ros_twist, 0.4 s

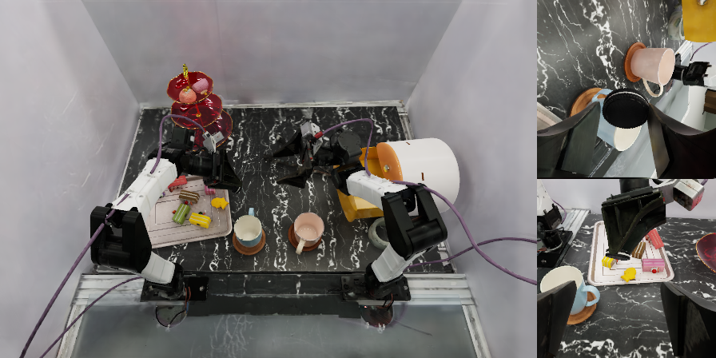R 293 -16 240, -9 99 5, 100 9 -2, 86. L 279 118 170, 16 -81 -56, -21 -58 79, 46. Camera -168 -4 953, 51 2 -86, 0 -100 -2

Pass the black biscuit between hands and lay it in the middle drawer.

right_twist: {linear: {x: 0.000, y: 0.000, z: 0.000}, angular: {x: 0.00, y: 0.00, z: 0.00}}
right_gripper: {position: 0.086}
left_twist: {linear: {x: 0.019, y: -0.050, z: 0.075}, angular: {x: -0.61, y: 0.22, z: 0.30}}
left_gripper: {position: 0.001}
